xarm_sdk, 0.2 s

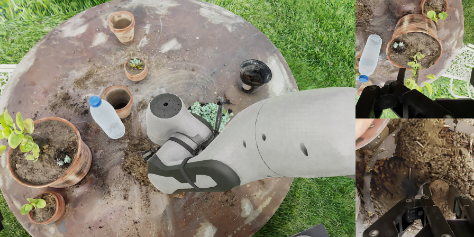R 447 10 46, -2 10 -100, -16 98 10, 29. L 344 366 389, 48 -1 -88, -2 100 -2, 89. Camera 220 34 841, 39 -14 -91, -34 -94 0
right.set_servo_cartesian([446.7, 10.0, 45.9, 174.3, -0.2, -170.6])
right.set_gripper_position(275)
left.set_servo_cartesian([344.0, 365.6, 388.8, -178.9, 28.5, -178.3])
left.set_gripper_position(850)

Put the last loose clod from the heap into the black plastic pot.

right.set_servo_cartesian([447.6, 4.9, 42.7, 175.1, 0.0, -170.5])
right.set_gripper_position(2)
